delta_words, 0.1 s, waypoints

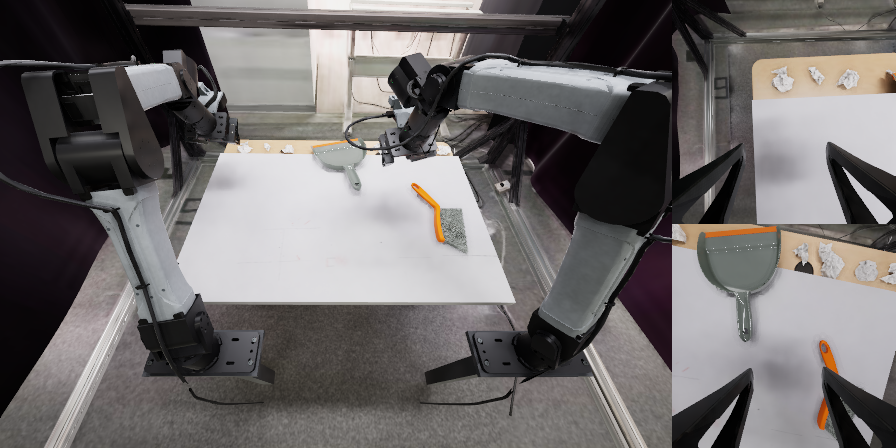R 157 412 492, -8 93 37, 97 -1 22, 72. L -319 445 608, 3 88 48, 100 -1 -4, 85. Camera 553, 1 81 58, 100 -1 0

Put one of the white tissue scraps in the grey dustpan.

R left 41 down 22 away 26 tipaway 1 close 3 L right 1 down 18 away 42 tipaway 2 cw 1 close 2
